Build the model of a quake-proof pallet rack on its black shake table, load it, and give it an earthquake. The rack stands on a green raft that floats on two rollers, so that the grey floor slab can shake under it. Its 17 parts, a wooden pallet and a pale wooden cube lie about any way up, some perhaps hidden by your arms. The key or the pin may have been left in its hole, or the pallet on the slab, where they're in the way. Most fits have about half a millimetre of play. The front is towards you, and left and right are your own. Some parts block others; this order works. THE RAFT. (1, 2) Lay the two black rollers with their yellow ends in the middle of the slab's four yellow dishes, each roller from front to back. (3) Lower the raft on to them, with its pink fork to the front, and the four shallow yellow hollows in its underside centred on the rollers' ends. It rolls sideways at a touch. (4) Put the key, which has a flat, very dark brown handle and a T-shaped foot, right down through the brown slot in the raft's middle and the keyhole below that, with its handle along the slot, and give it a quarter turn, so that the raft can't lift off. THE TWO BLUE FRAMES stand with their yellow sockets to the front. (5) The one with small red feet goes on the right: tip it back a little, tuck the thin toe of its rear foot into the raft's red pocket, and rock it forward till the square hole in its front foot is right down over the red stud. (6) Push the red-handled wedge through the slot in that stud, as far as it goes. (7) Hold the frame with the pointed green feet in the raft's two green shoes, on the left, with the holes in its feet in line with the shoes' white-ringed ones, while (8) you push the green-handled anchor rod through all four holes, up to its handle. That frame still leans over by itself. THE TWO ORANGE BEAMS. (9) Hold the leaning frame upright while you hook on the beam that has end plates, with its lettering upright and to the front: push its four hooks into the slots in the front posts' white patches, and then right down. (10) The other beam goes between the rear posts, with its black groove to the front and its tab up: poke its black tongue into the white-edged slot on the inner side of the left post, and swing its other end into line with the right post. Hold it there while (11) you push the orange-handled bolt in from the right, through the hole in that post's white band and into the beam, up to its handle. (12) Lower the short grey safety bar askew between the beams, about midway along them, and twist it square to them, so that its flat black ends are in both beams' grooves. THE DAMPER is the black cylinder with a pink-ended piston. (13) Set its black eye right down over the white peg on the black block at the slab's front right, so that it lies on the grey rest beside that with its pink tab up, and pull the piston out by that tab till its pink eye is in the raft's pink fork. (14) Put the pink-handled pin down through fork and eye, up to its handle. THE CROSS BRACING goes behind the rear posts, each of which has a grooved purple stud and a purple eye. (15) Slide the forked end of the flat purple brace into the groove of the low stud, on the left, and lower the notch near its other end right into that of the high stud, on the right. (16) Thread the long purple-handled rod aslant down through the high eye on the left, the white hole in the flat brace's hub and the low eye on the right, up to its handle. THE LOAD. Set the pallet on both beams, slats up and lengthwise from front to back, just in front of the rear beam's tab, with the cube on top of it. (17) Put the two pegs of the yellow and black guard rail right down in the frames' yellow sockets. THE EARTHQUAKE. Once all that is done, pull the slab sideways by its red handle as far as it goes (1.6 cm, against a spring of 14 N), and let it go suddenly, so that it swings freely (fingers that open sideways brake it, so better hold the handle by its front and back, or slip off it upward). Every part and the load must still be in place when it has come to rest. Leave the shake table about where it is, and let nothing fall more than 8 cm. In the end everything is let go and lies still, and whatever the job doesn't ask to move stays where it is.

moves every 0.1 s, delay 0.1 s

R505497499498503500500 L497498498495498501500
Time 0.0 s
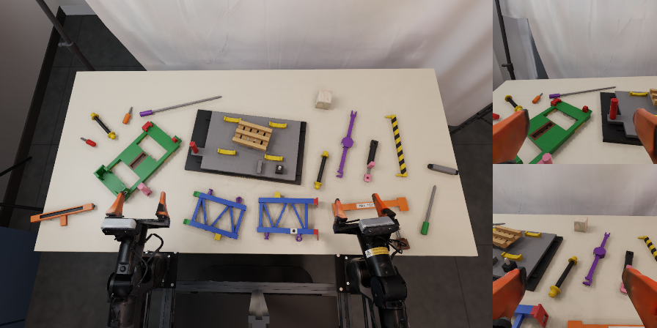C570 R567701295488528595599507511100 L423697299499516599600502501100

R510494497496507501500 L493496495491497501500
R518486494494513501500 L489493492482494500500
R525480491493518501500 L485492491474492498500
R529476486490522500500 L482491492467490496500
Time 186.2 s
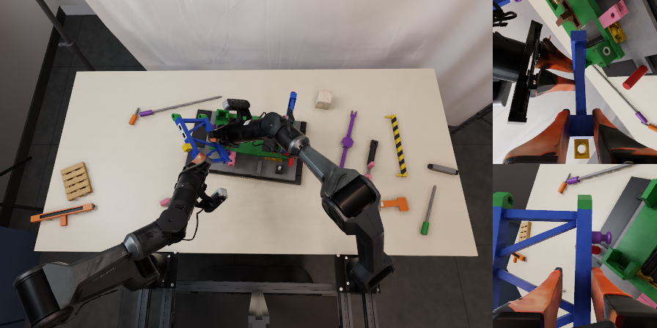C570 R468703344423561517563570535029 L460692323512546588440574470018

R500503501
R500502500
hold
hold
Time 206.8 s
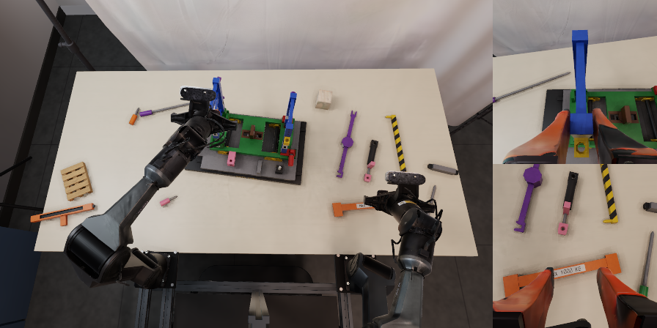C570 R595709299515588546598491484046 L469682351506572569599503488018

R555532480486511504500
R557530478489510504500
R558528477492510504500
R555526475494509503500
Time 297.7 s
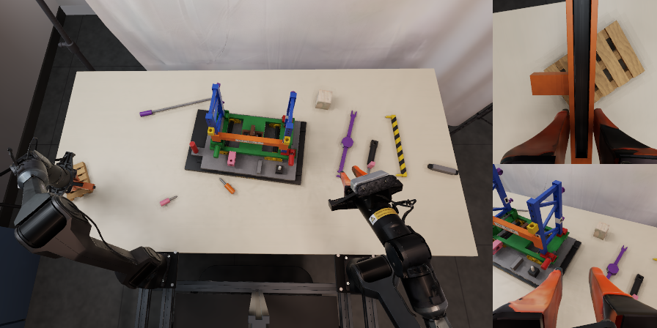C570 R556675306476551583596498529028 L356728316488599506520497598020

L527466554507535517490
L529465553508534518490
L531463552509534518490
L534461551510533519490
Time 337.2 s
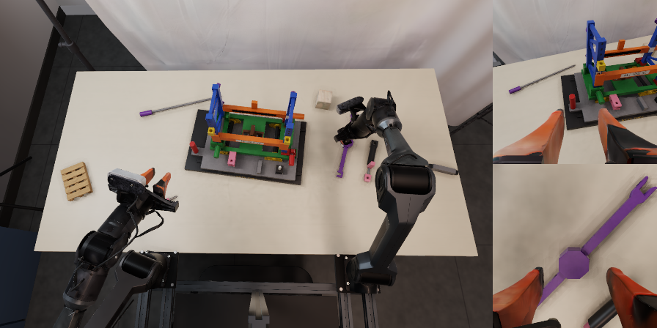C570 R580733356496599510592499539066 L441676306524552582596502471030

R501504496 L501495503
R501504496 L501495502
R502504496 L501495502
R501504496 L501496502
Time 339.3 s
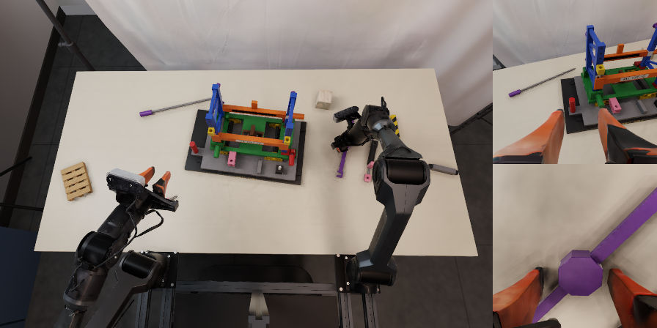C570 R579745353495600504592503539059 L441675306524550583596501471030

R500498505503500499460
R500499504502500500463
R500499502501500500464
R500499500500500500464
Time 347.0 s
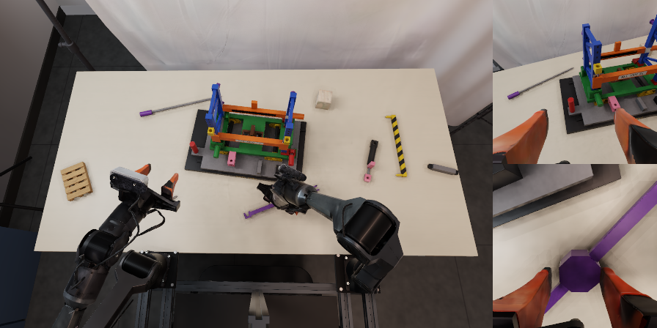C570 R519741302500600506587503451050 L443676307526552581594506466063

R509460498502496500500 L533517508503527528500
R521462501504492499500 L538521507504531531500
R530461507510485501500 L539524506506533533500
R536459511514480503500 L540525505507535534500
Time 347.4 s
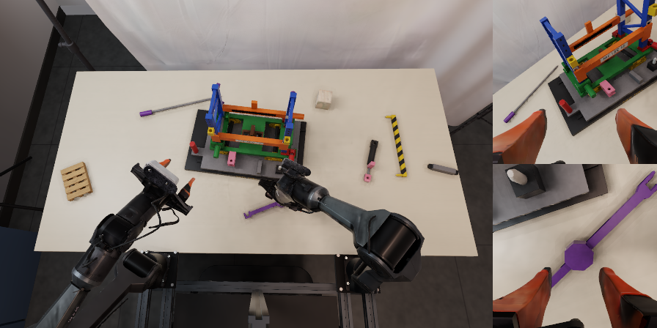C570 R521728303497599510589507455050 L453682309532560573574533441065

R539457510518477503500 L539526504508535533500
R538456510521476503500 L539527503508535533500
R536455509524477502500 L539528501509536532500
R534454508527477502500 L538528500509536531500
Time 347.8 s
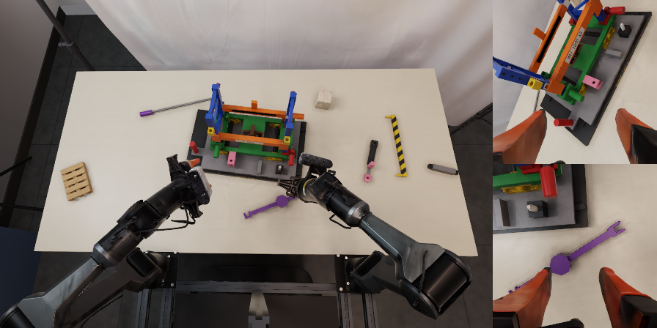C570 R534714306489595528596517480050 L465692310535568564529557423065

R530453505529479500500 L538529499510536530500
R527452503530481500500 L537529499510537530500
R525450502531484498500 L538529498511537529500
R524449501532486496500 L537530497511538529500
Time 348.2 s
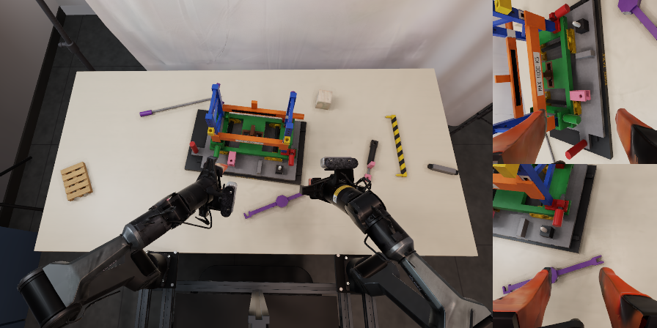C570 R545698307479583552598519508050 L477702310534576556475564428065

R521451499530489495500 L537531495510538528500
R518454498528491494500 L537531494510538527500
R515462497524493494500 L536532492510537527500
R512468497520495495500 L535532491511537527500
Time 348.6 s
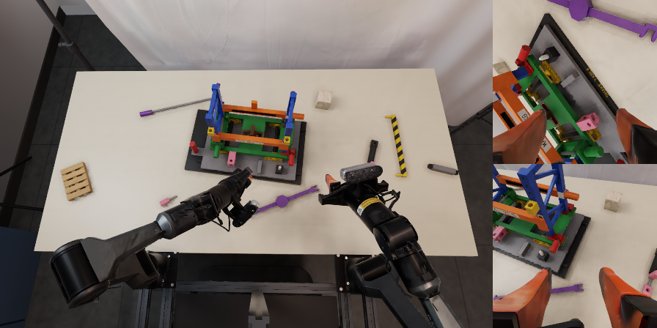C570 R552683307476563573597508525050 L489712309532581549430555454065

R508477498515497496500 L534533490511537527500
R505485499510498497500 L534532490511538526500
R503492500506499499500 L533532488511537526500
R502495500504500499500 L533532487511536525500
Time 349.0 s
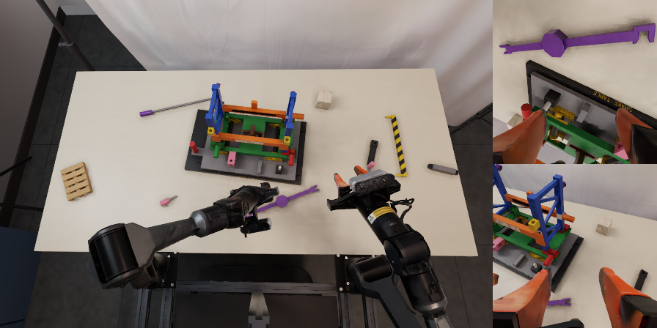C570 R555676306476553581596500529050 L500721307529584546408538489065

R500496500503500500500 L530529487511532522500
R500497501 L527526488510529520500
R499497501 L522521489509524516500
R499497501 L519518491508520514500
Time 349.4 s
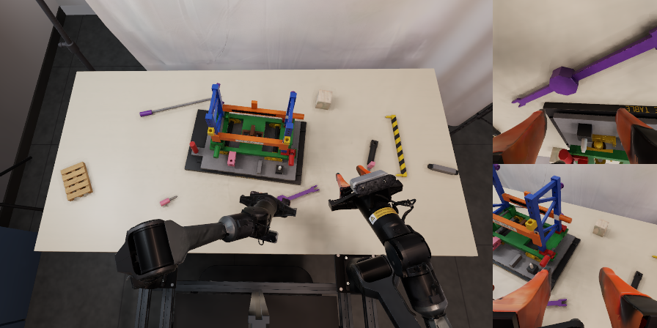C570 R556676306477552582596497529050 L514731302527585545406514531065

R499498500 L512514494505514510500
L507510496503509506500
L501506498502505504500
L499504498501503503500
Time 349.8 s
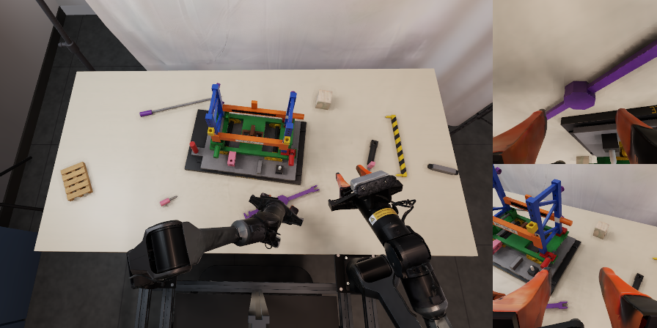C570 R556675306477551583596498529050 L519735301526585545411504545065

L499502499
L499502499
L499502498
L498502498
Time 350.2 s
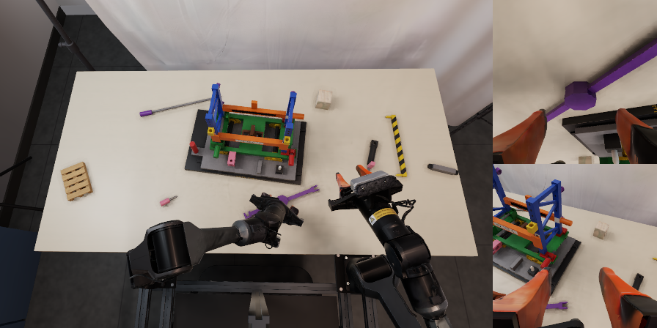C570 R556675306477551583596498529050 L519735301527585545412503546065

L498502498
L498501499
L498501500
L498501500
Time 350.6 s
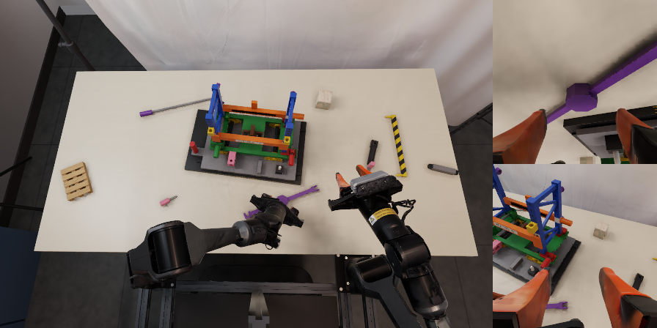C570 R556675306477551583596497529050 L519736300526586545412503547065

hold
hold
hold
L502506504500499498500
L505513509499498497500
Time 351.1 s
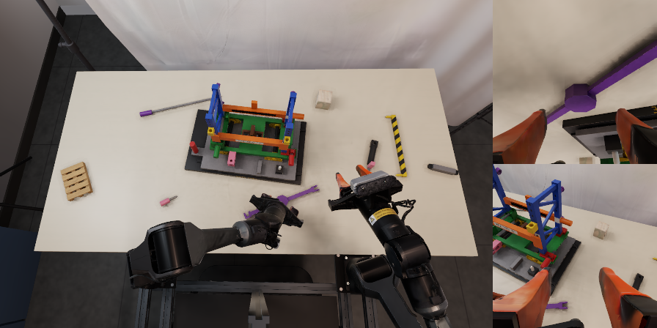C570 R556675306477551583596497529050 L519736300526586545412502547065

L507519511499499497500
L508521512498499497500
L507517511500500498500
L506513509500501499500
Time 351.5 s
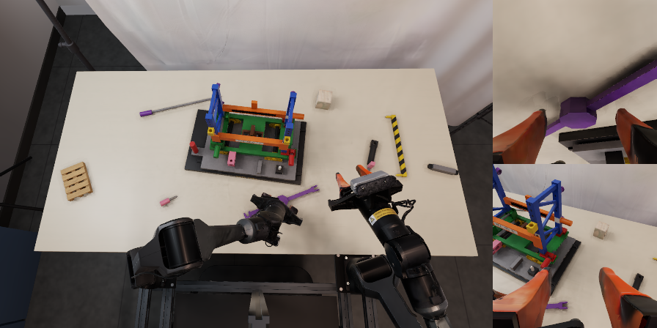C570 R556675306477551583596497529050 L519743302525586544411502546065

L506506506
L505501504
L504500503
L503500503
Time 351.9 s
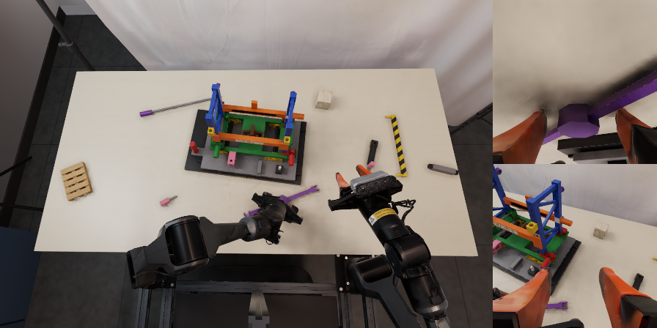C570 R556675306477551583596497529050 L520745304525586544412501547065

L503500503500500498460
L503500503500500498460
L502500502500500499460
L500500501500499500462
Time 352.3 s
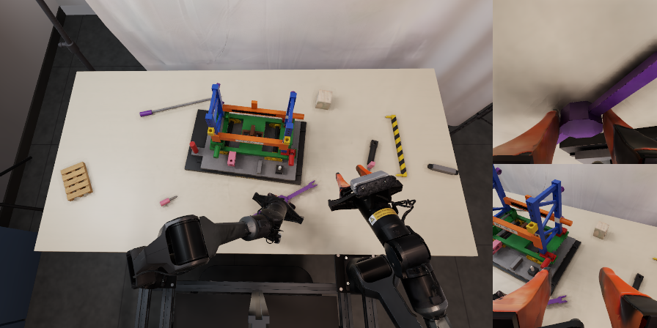C570 R556675306477551583596497529050 L521745304526586544412502548039

L500500500500499500462
L500500500500499500462
hold
hold
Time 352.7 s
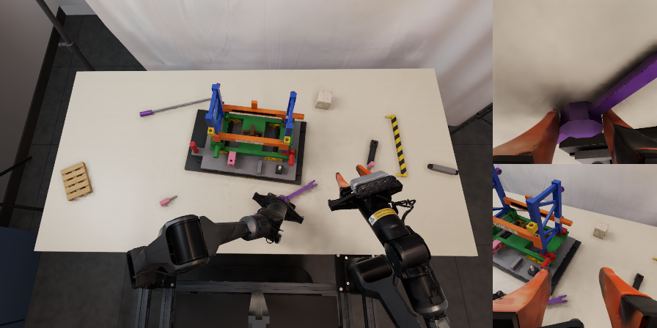C570 R556675306477551583596497529050 L521745304526586544412502547039

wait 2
L499490500
L497481500
L498469502500498499490
L500460504501497498490
L505451514502491493490
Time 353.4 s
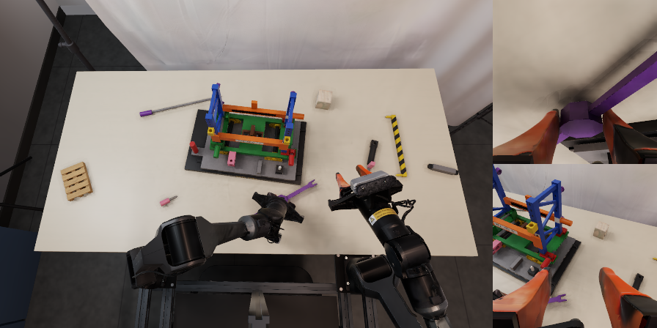C570 R556675306477551583596497529050 L521741304525586544411503546039

L509446521503485488490
L510437530504480483490
L510431534505478481490
L507427534505477479490
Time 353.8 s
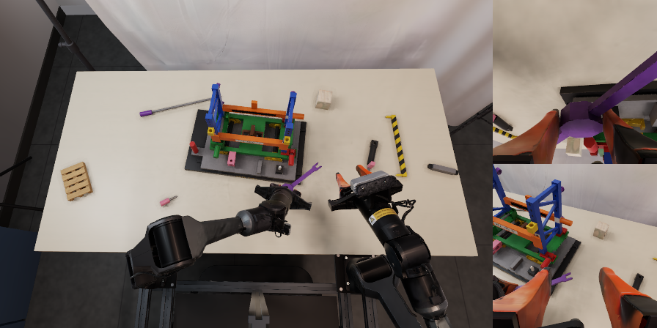C570 R556675306477551583596497529050 L523728309528582549407511535039

L504426533505476478490
L500426531504476477490
L497426530504476476490
L494425528504476475490
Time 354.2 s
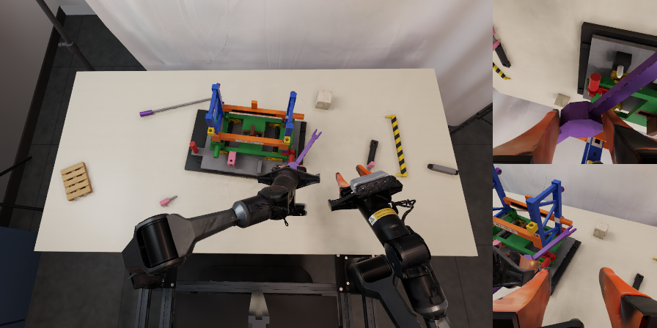C570 R556675306477551583596497529050 L526705321531572562406535507039

L492425527504476473490
L489425526503476472490
L486425525503476471490
L483426523502476470490
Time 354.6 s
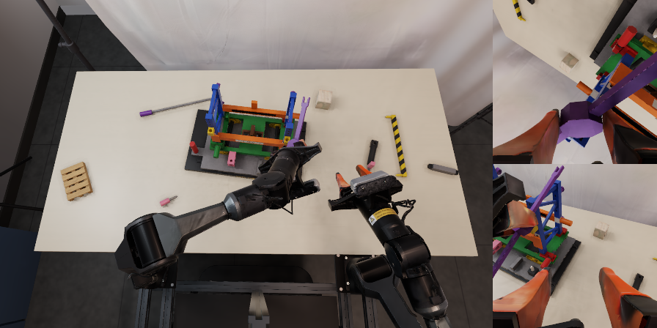C570 R556675306477551583596497529050 L525686329532563571418556487039

L481428522502476469490
L478430521502476467490
L476431521502476465490
L476437522501476464490
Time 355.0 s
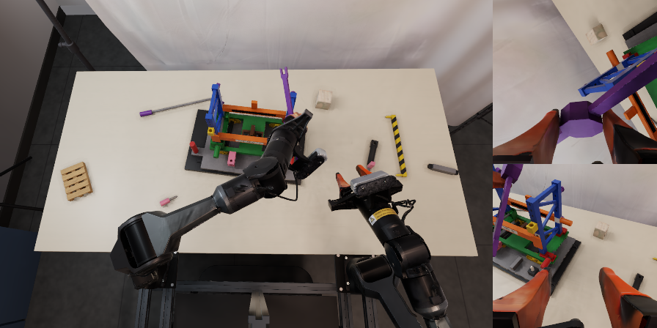C570 R556675306477551583596497529050 L520664338529550581452581467039

L477443524501476463490
R498498506498499500500 L476449526500475461490
R495497512495498499500 L477454527499475459490
R489492524494496499500 L481466532498476457490
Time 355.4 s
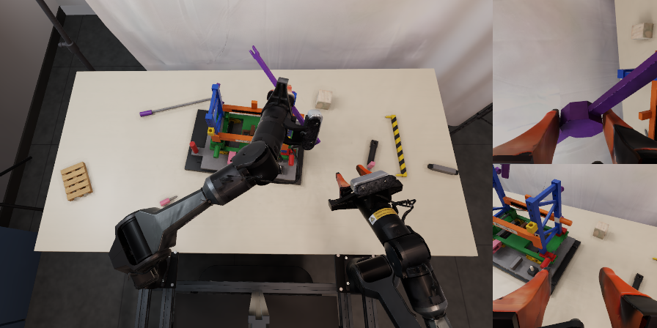C570 R556675306476551583596497529050 L514648346524539589499591460039

R485489533493494499500 L485476536498477455490
R480487543493492500500 L488494541497478457490
R477487550493490501500 L490507544496479459490
R474487553494489503500 L492522545495482464490
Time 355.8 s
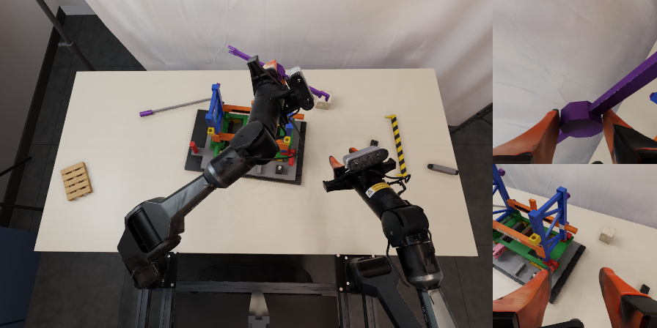C570 R551671318472557577594499535050 L510644358516534593551577463039

R474488553496488504500 L493531544494483467490
R476489548498488505500 L492543542493484472490
R479491544499489505500 L491551539493485476490
R483491536500491505500 L488554534493486479490
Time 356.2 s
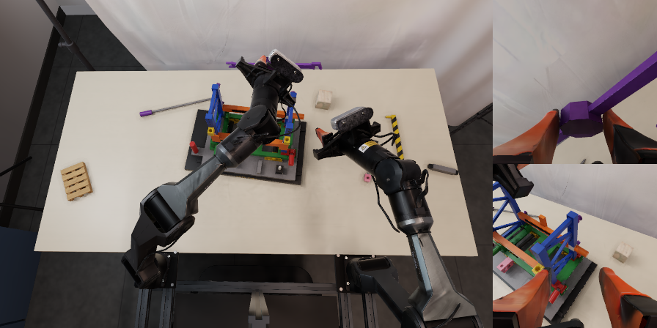C570 R543668335461559571589504546050 L508659372508539592581551471039

R486493531500492505500 L486556530493487481490
R491494523501494504500 L486552522494488485490
R494494517501496504500 L486547515495490487490
R497496509501498503500 L491530501498494491490
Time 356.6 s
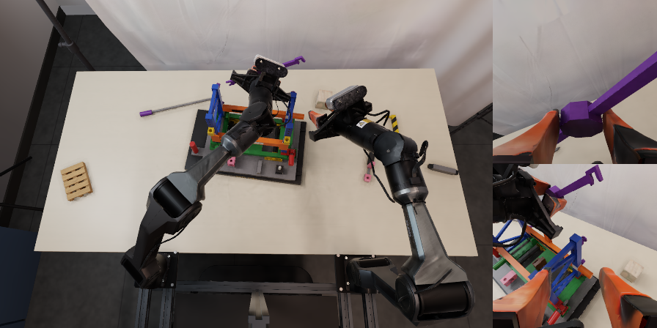C570 R539666345453556568585507552050 L503681381501548588593532482039

R498497505 L496515491500497493490
R498499502 L499505485502499495490
R499499502 L499496482503500496490
R499499502 L500493485503501497490
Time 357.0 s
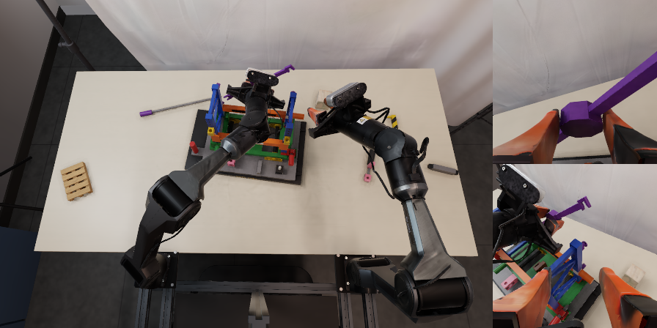C570 R539665346452555569584508553050 L499692380497551586596526487039

R499499502 L500494489503501498490
R499500502 L500492494503501499490
L501489496503501499490
L502486497503502499490
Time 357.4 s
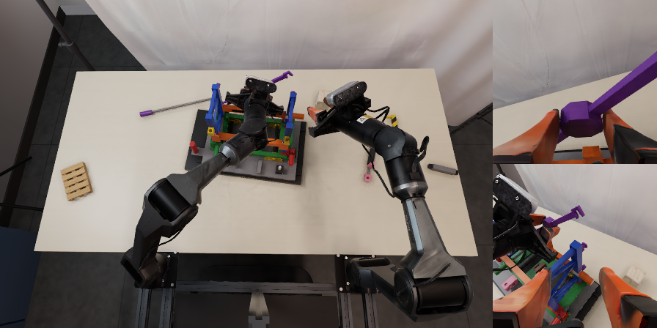C570 R539665346452554568584508553050 L499694377497551586596526488039

L503486497503502499490
L503486497503502499490
L502486497503502499490
L502488497
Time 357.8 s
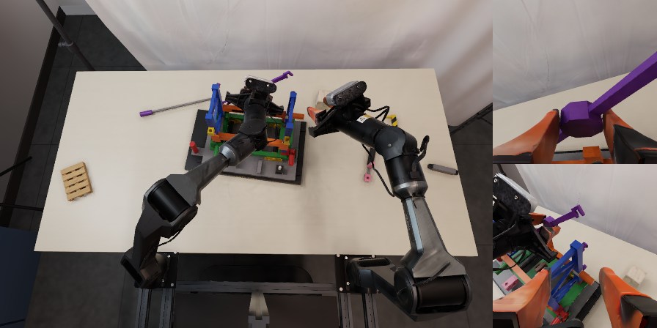C570 R539665346451555568584509553050 L499693377498550587596525488039

L501493498
L501498499
hold
hold
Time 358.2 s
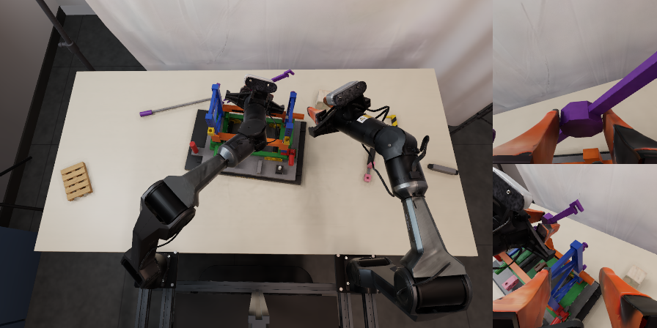C570 R539665346451555568584509553050 L499690376499548588596525487039

hold
L496503502
L491505503500499500490
L492506502
L495506500
L496503500
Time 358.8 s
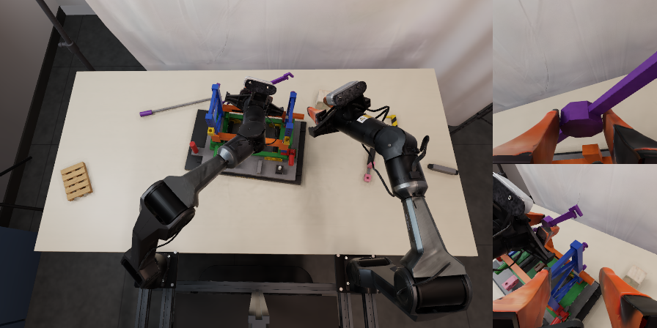C570 R539665346451555568584509553050 L499693376500548588596525486039

L497500501
L497498501
L497498501
L497498501
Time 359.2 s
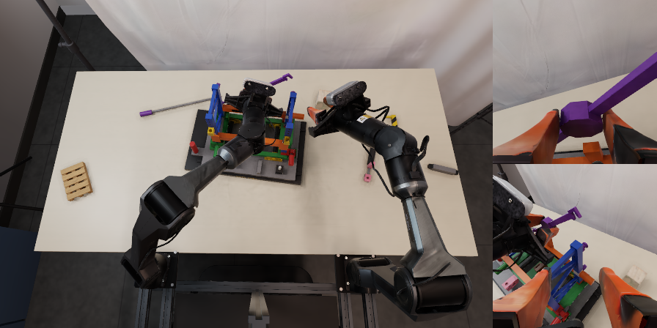C570 R539665346451555568584509553050 L498693376499548588596525487039

L497499502
L498499501
L498499501
L498499501
L498500501
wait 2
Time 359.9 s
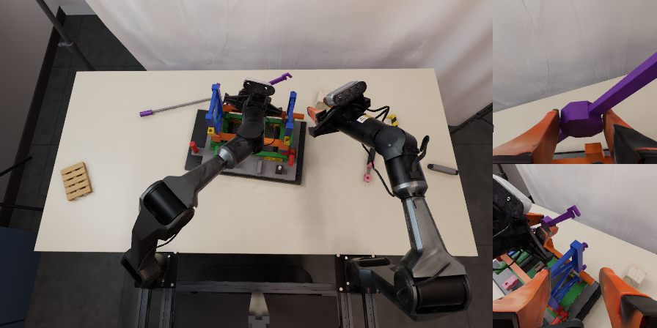C570 R539665346451555568584509553050 L498693376499548588596525487039

hold
hold
L500500501501501499490
L499500501
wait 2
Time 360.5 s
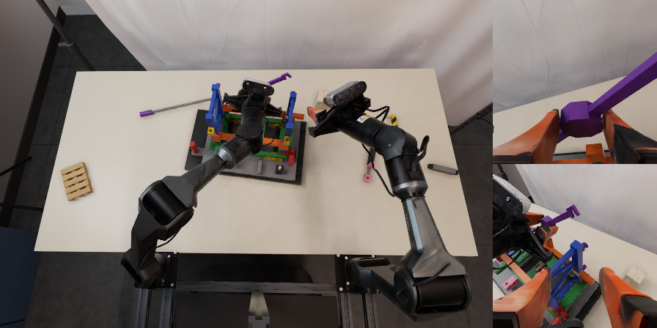C570 R539665346451555568584509553050 L498693376500547588596524487039

hold
hold
L498501500
L497502501
L496503501
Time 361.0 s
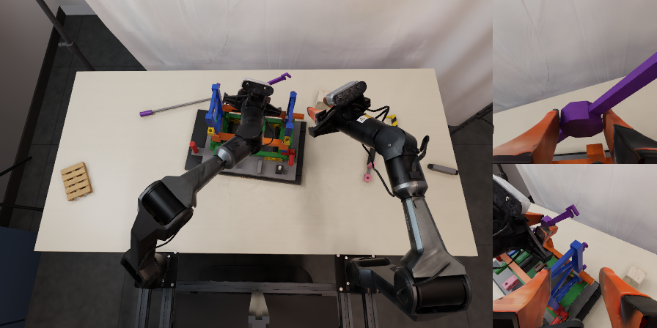C570 R539665346451555568584509553050 L497693376500547588596524487039

L496503501
L496504501
L496503501
L496504500
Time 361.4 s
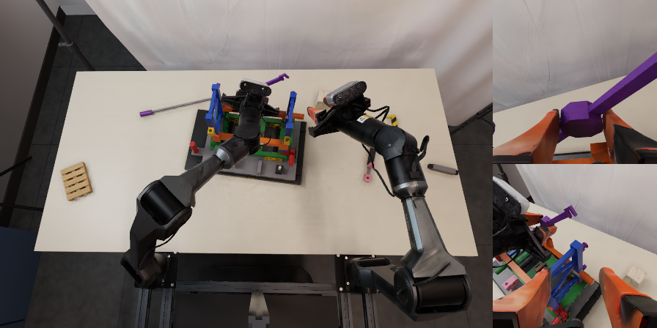C570 R539665346451555568584509553050 L496694376500547588596524487039

L496504500
L497503501
L499502501
L499502501
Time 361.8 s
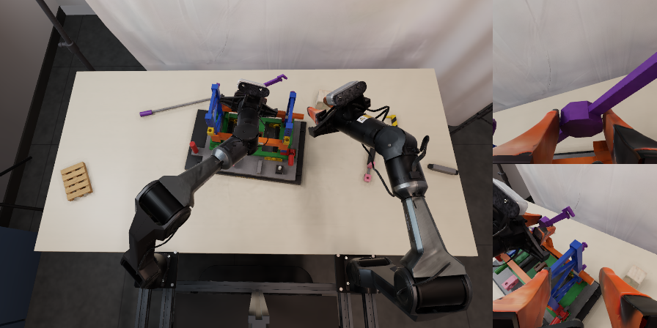C570 R539665346451555568584509553050 L495695376500547588596524487039

hold
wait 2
L500504500500499501490
L500507500500499503490
L500510499500499504490
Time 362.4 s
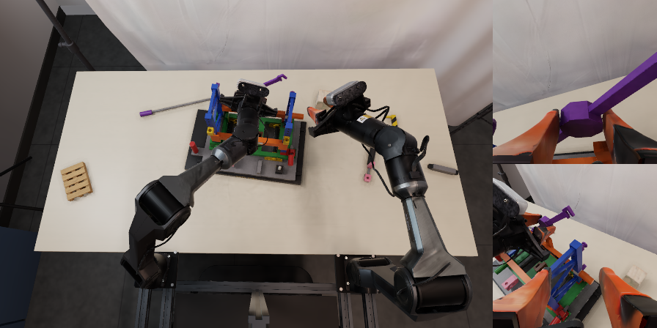C570 R539665346451555568584509553050 L495695376500547588596524487039

L502513499500500505490
L501513499500499505490
L503512500500499506490
L504510501501499506490
